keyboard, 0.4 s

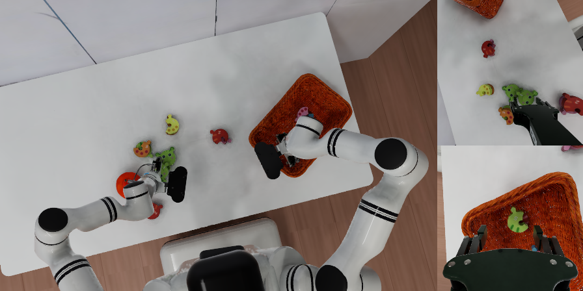R 194 1279 157, 1 100 1, -42 0 91, 62. L -183 1382 104, 2 97 26, -15 26 -95, 63. Camera 1417, 0 99 13, 100 0 0

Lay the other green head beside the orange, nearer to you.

L> f9 w3 x8
